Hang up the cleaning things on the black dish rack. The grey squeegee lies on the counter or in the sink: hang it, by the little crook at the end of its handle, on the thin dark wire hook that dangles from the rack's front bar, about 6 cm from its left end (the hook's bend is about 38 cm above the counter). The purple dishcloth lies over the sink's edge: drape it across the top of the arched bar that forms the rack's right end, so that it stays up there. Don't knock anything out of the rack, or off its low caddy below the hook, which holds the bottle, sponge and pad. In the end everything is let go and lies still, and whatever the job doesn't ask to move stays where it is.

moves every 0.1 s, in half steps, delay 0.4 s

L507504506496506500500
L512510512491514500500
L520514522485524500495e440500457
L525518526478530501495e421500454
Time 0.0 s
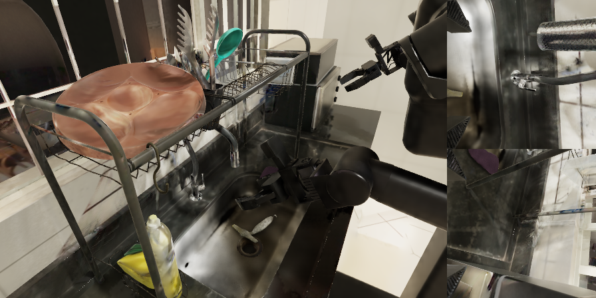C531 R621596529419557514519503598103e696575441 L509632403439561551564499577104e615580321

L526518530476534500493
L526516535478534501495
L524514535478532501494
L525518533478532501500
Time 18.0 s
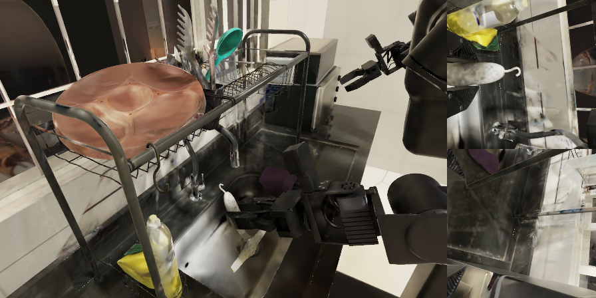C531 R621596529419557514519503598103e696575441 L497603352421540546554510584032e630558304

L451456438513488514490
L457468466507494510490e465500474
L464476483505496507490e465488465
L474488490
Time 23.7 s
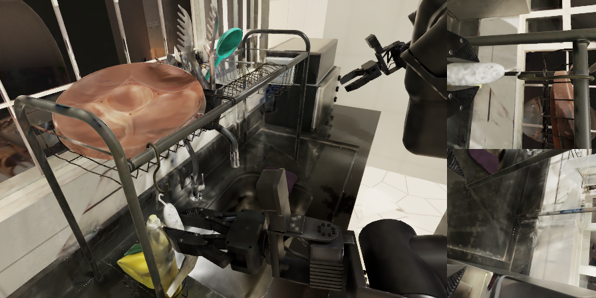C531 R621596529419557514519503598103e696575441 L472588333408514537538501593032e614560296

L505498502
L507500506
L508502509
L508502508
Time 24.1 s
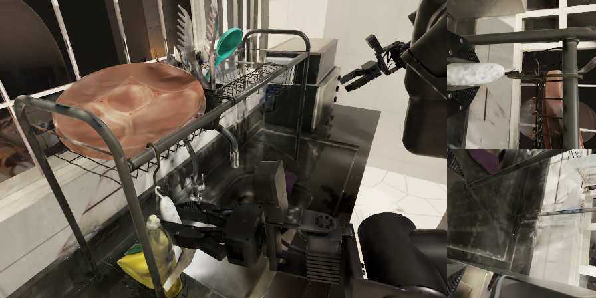C531 R621596529419557514519503598103e696575441 L471585334408513537537502593032e614559296

L504502505
hold
hold
hold
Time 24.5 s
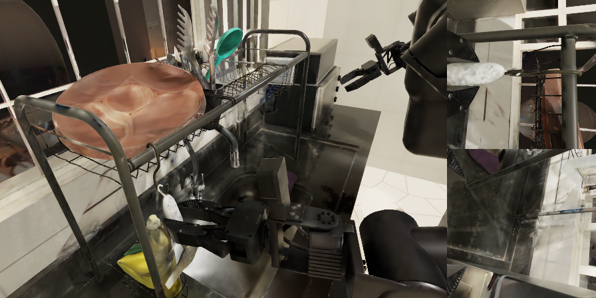C531 R621596529419557514519503598103e696575441 L472585335408513536537502593032e614559296

hold
L503506503
L502510506
L501514502
L501516502
L501512502
L501506502
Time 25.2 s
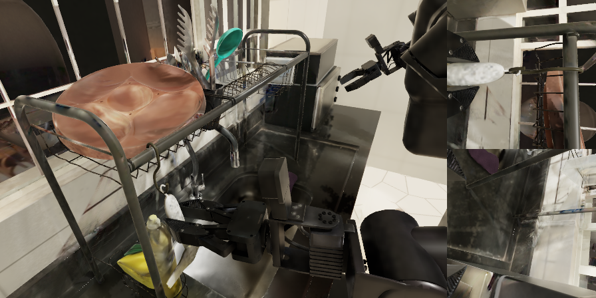C531 R621596529419557514519503598103e696575441 L473586335408513536537502593032e615560296

hold
hold
hold
L501506502
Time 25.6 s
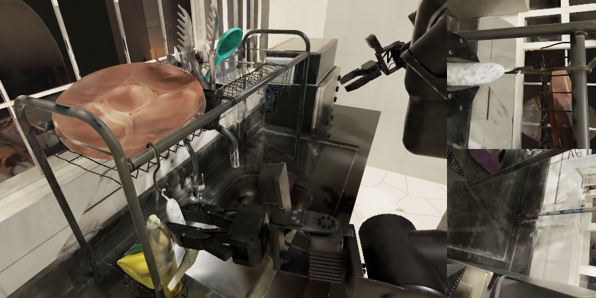C531 R621596529419557514519503598103e696575441 L473588335408513536537502593032e614560297

L500508500
L500508500
L501508502
L501508502
L501508502
L503508501
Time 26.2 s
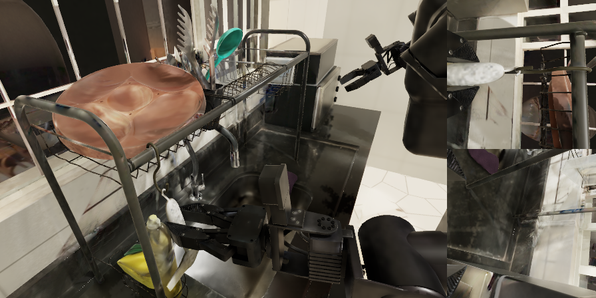C531 R621596529419557514519503598103e696575441 L473588335408512537537502593032e614561297

L503508501
L502508499
L501508502
L501508502
L503506501
L503506501
L502506499
L502506499
L502504499
L502500499
L500500500500500500514
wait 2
L497494493501498502496
L496492491501498502492
L497492493501498502493
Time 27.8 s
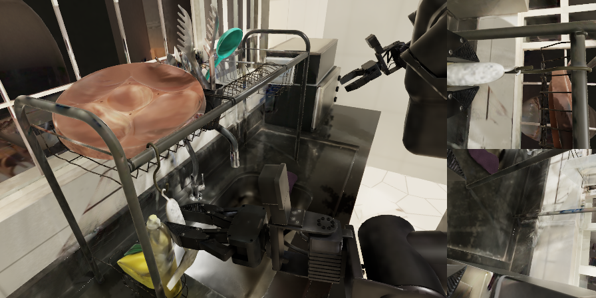C531 R621596529419557514519503598103e696575441 L473589337408513538538501592040e614561297

L498494494
L498496496
hold
hold
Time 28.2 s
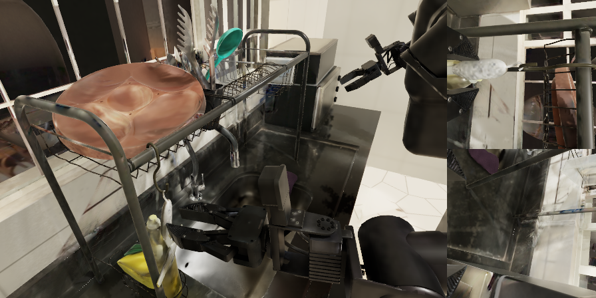C531 R621596529419557514519503598103e696575441 L473589336408513537538501593037e614561297

L500500500500500500508
L500500500500500500508
L500500500500500500507
hold
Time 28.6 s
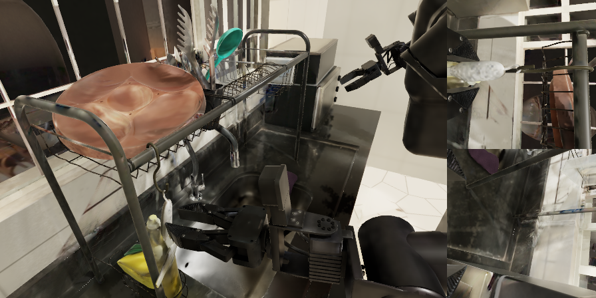C531 R621596529419557514519503598103e696575441 L473589336408513537537501593036e614561297

hold
hold
hold
L500500500500500500514
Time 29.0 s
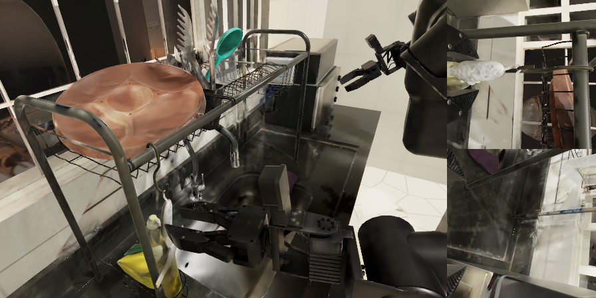C531 R621596529419557514519503598103e696575441 L473589336408513537537501593043e614561297

L500500500500500500514
L500500500500500500511
L500500500500500500505
hold
hold
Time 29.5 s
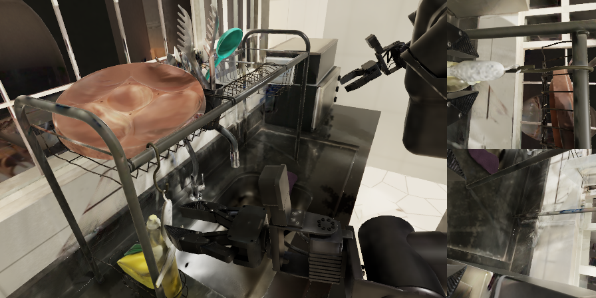C531 R621596529419557514519503598103e696575441 L473589336408513537537501593053e614561297

hold
hold
L525496491500500500511
L548494481500500500511
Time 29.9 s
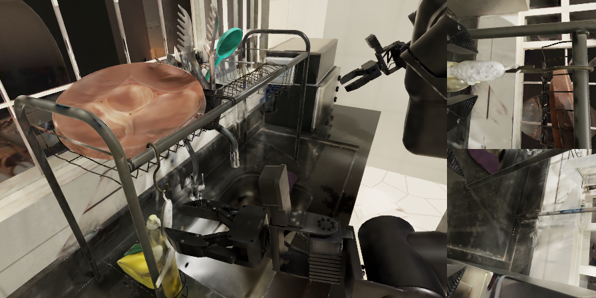C531 R621596529419557514519503598103e696575441 L473589336408513537537501593058e615560297

L560508472498502496516
L553518471499502494511
L542518475500502496507
L533516481e515464485
L520512487498500496500e502466480
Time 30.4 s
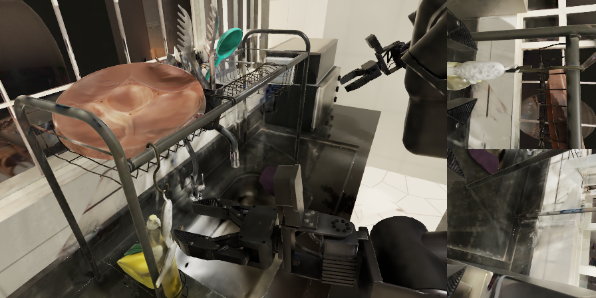C531 R621596529419557514519503598103e696575441 L480588333408512538538501592069e620558298

L517518495498504494500
L515514495498504496500
L514514492
L514514492498502496500e499480487
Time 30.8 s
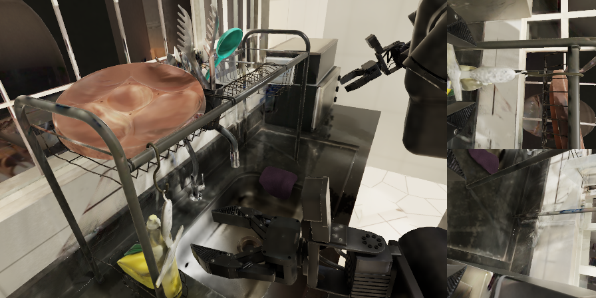C531 R621596529419557514519503598103e696575441 L486590329408514538538500592075e624553297

L512514493e495478485
L514514496498504496500
L514514496
L508510499
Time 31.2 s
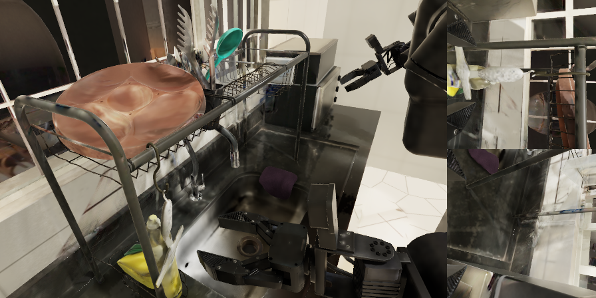C531 R621596529419557514519503598103e696575441 L488591327409515539540500592075e625550295

L504506500
L503504501
L503504501
L503502501
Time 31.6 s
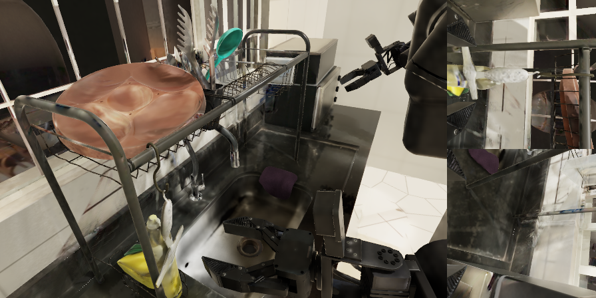C531 R621596529419557514519503598103e696575441 L490593326410516540541500591075e625548294

L503502503
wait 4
R496504500e500500500
R486520497e502500499
R469540494498500496500e501498497
R454560485498502494500e503498497
R440574474499502494500e503496492
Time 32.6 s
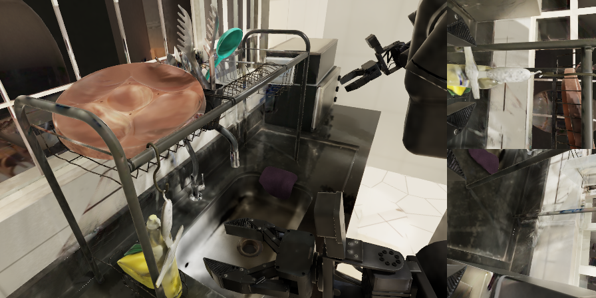C531 R620596529419557514519503598103e696575441 L490594326410517541541500591075e625548294

R433590457497500493500e504496489
R426598441497498493500e504496489
R423602424497498493500e505494487
R424602406497498493500e506492484
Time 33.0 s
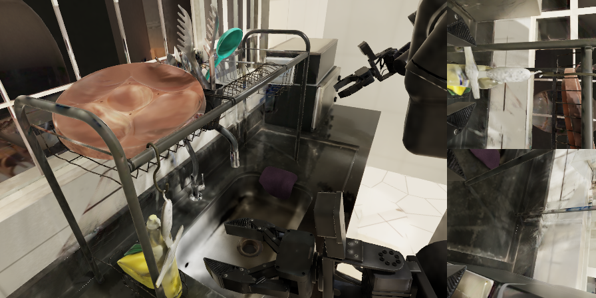C531 R612606528421560516521501598103e696574440 L490594326410517541541500591075e625548294

R429598391497498493500e507492482
R434590378497498493500e507490482
R441578371496498495500e509490481
R451566368496498495500e509488481
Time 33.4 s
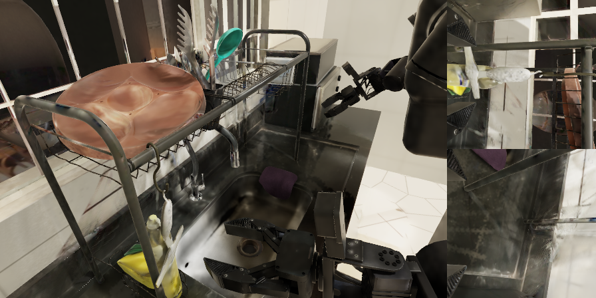C531 R597625516425564518523500597103e697573437 L490594326410517541541500591075e625548294

R465554374e509488481
R471540384497498497500e508488483
R480530400e507490486
R486520423499500498500e507492491
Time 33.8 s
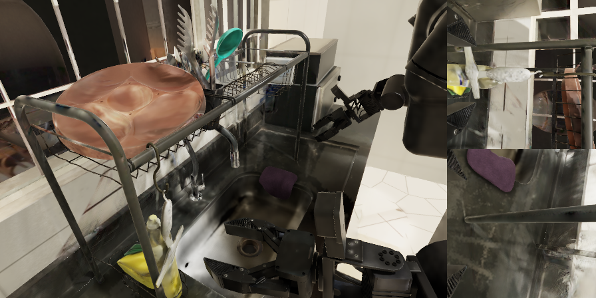C531 R587639497427566518524499597103e698572434 L490594326410517541541500591075e625548294

R494512452e504494494
R499506477e503498497
R501502493
hold
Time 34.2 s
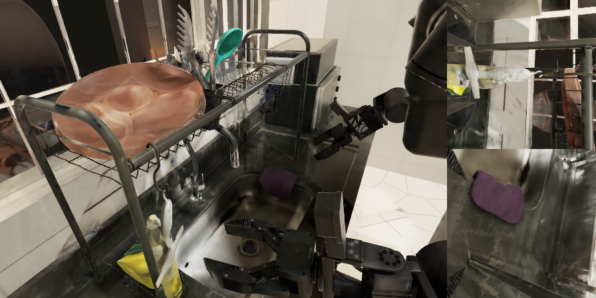C531 R581646475429568518524500597103e699570431 L490594326410517541541500591075e625548294

hold
hold
hold
R489506500499502498488
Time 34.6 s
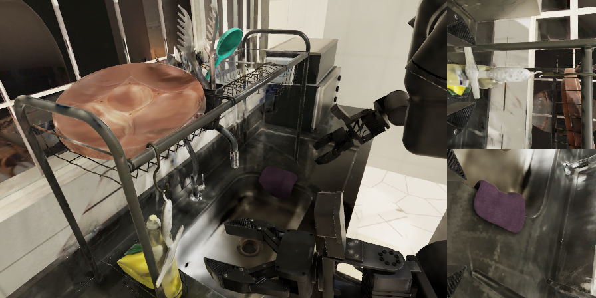C531 R581647472429568518524500597103e699570431 L490594326410517541541500591075e625548294

R479512502498506496488
R469512505498508496490e480526528
R467510505498508496495e482526538
R474506505
R473506503497504499483
R475512502498506496483
R469512503498508496486e476522535
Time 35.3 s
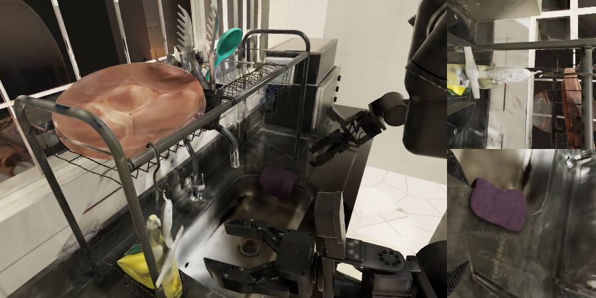C531 R577650473432571521529500596091e696573433 L490594326410517541541500591075e625548294

R469510503499508498494e477522543
R468510507501504497500
R469512503498504496500
R473508503497506497500
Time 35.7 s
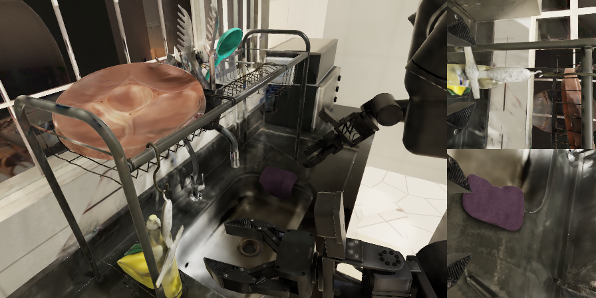C531 R572652473435572523534501594076e691577436 L490594326410517541541500591075e625548294

R473508503497506499484e473516529
R471510504498508496484e472516536
R469512509500506496488
R467508504499506498495
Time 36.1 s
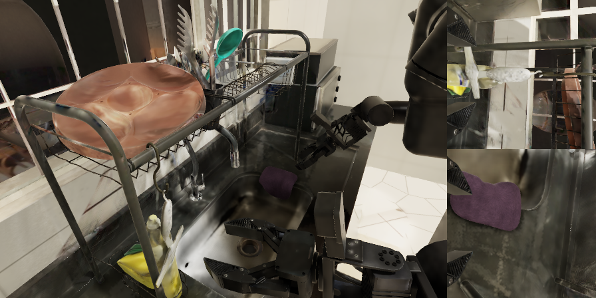C531 R567654474438574525537500593075e685581440 L490594326410517541541500591075e625548294

R469510503498506496500
R470512502498506496500e465514526
R477506503e481508537
R482510510502502499500
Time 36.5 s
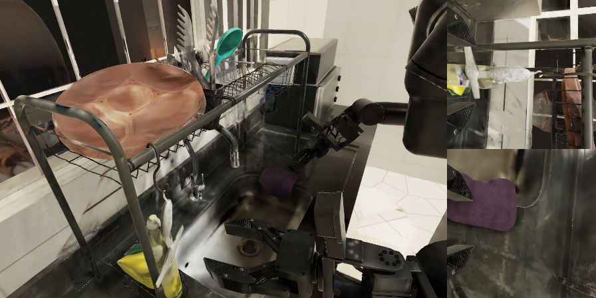C531 R562657475441576527542500591060e680585444 L490594326410517541541500591075e625548294

R481516506
R477520503499504498500e475508524
R483524505e480506535
R485524511
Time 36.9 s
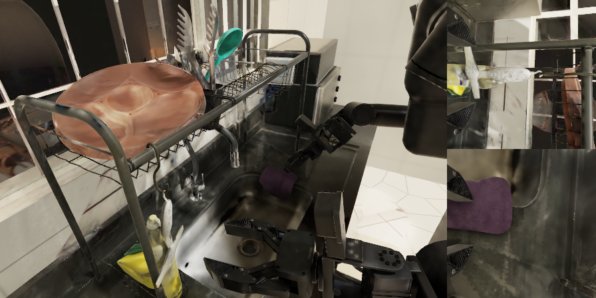C531 R558659476443577529545500589060e674587447 L490594326410517541541500591075e625548294

R491522508
R500516504499498498478
R504508505499498498477e501498528
R512502503501500497463e508496534
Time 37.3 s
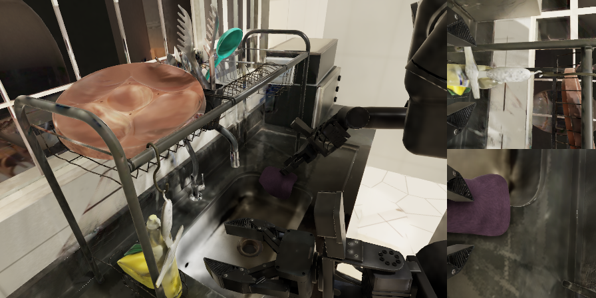C531 R554663476444577529547501588060e671588451 L490594326410517541541500591075e625548294

R515504513505500496474
R515508513504500494461
R515512509502500495468
R514514503500500496476
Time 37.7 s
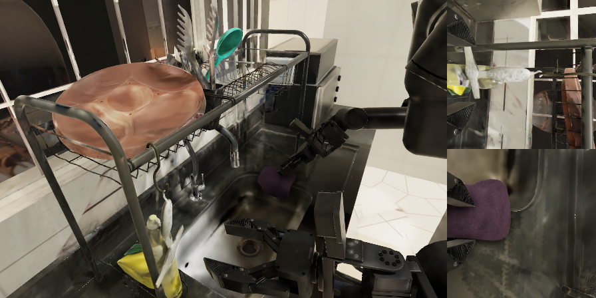C531 R553662475442577528546503589040e671588453 L490594326410517541541500591075e625548294

R513514499498500494483e501498513
R515502494498500494487e507496517
R515492489498498496490
R514482487499496498491
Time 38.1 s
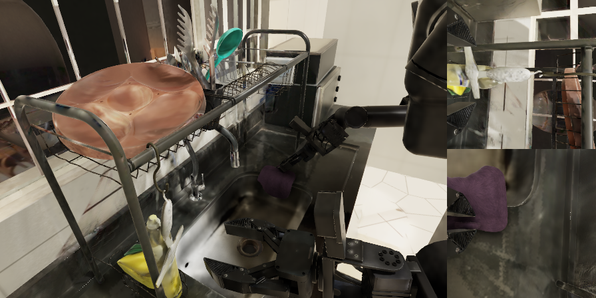C531 R553661478443576530547500588013e671587456 L490594326410517541541500591075e625548294

R511480491499498498491
R507474497
R507472497
R507470497e510494513
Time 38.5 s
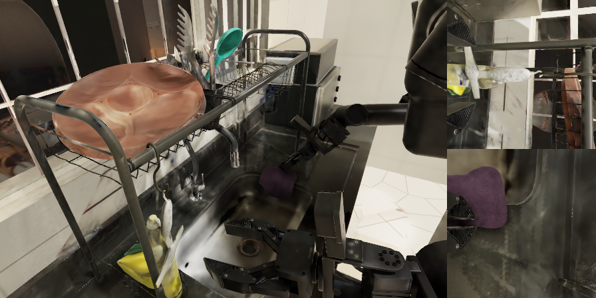C531 R556660476444578529546501589009e672587458 L490594326410517541541500591075e625548294

R507470497e511494515
R506470498
R503472497
R506474498
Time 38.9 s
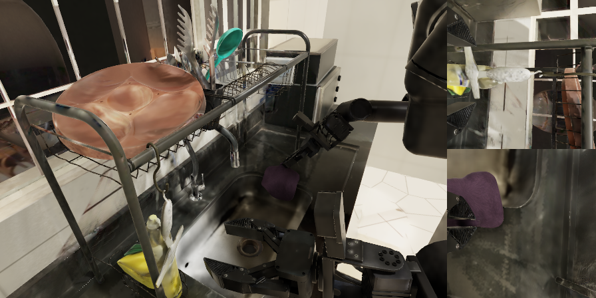C531 R557655475445578529547501588009e674586458 L490594326410517541541500591075e625548294

R506472498
R506470498
R504478500
R503490501
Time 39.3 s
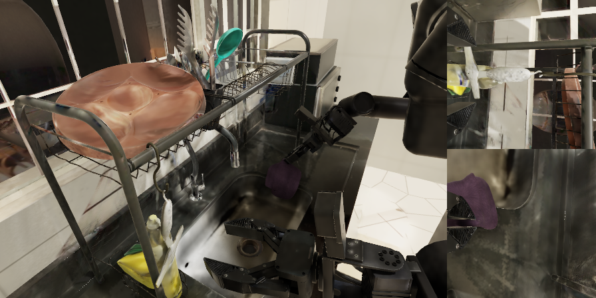C531 R558649474444578529546500589009e676585459 L490594326410517541541500591075e625548294

hold
hold
hold
hold
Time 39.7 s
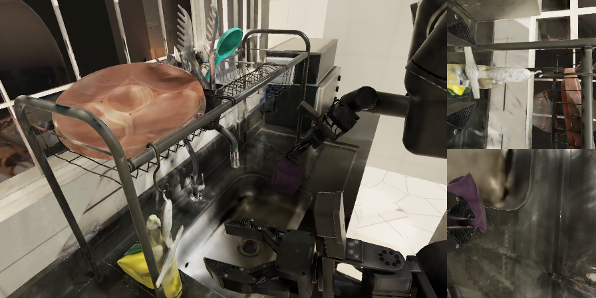C531 R559645474444578529546500589009e677585459 L490594326410517541541500591075e625548294

hold
hold
hold
hold
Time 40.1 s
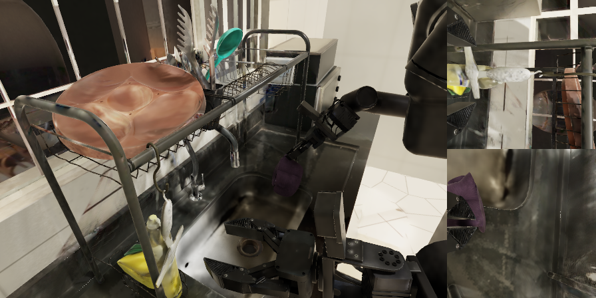C531 R559645474444578529546500589009e677585459 L490594326410517541541500591075e625548294

R505500502498502501491e506498498
R524500509494506501491e523492497
R550496520486514502491e545480493
R574492535482520504491e568468490
R594484546480524504491e585454489
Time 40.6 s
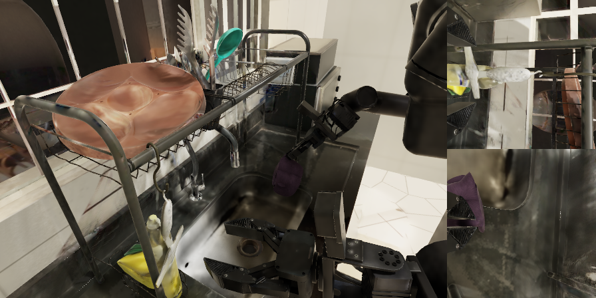C531 R560645474444578529547501588009e679584458 L490594326410517541541500591075e625548294

R607472551480526504491e596440489
R611458554485524505491e598426490
R608444553487522506491e597414493
R601432546489518505491e591404498
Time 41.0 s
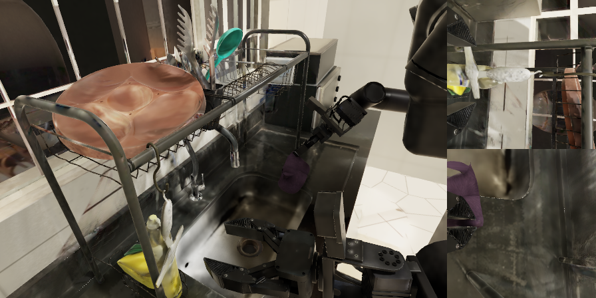C531 R572643479445580525557513581009e689578457 L490594326410517541541500591075e625548294

R588426536491514504491e580400502
R569424524493510505491e565402504
R551428513495506504491e553408507
R537440504496502502491e539422509
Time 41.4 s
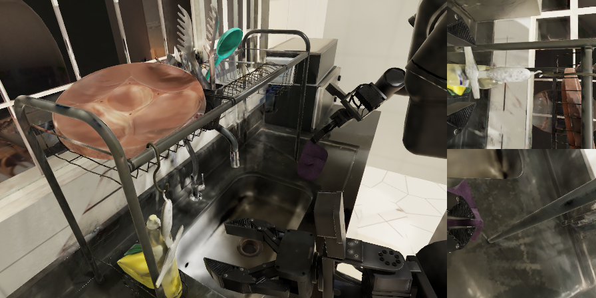C531 R592632489445580524567526569009e707563456 L490594326410517541541500591075e625548294

R523454499496500502491e526440509
R513472499e515462504
R506490499e505482502
hold
